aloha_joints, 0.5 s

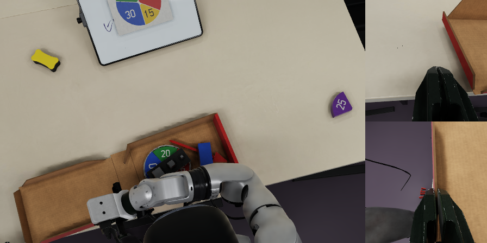R joints -56 -8 62 -6 42 52 12, 160 179 53, -10 81 -57, 100 9 -5, 2. L joints 42 52 26 7 -55 -6 -41, 160 379 63, 89 -11 -45, -11 -99 3, 0. Camera 63 10 929, 29 -8 -95, -27 -96 0
[0.732, 0.914, 0.457, 0.122, -0.968, -0.099, -0.708, 0.01, -0.980, -0.134, 1.086, -0.111, 0.736, 0.900, 0.213, 0.03]

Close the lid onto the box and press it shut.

[0.589, 0.592, 0.409, 0.388, -0.934, -0.590, -1.175, 0.00, -0.769, -0.373, 1.036, -0.248, 0.654, 0.486, 0.365, 0.00]
